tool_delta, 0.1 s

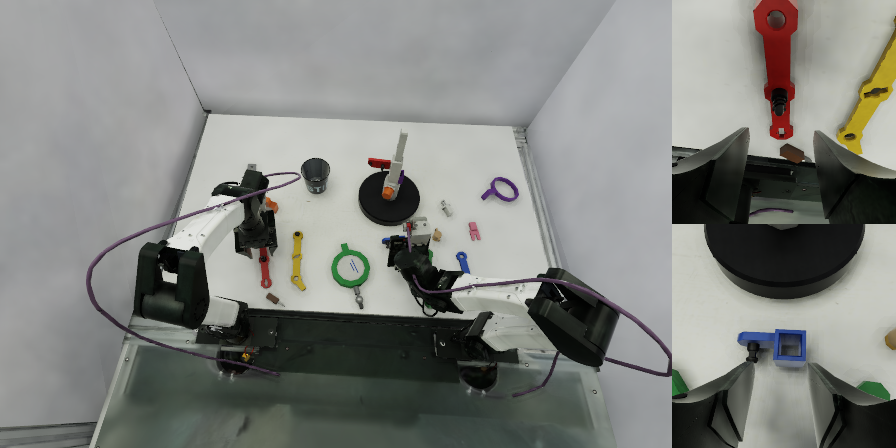R 183 872 394, -8 43 90, 100 2 9, 45. L -204 859 374, -1 99 10, 99 0 16, 52. Camera 930, 0 88 47, 100 0 0

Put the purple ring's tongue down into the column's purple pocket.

R518537490497492500501 L500500500500500500501
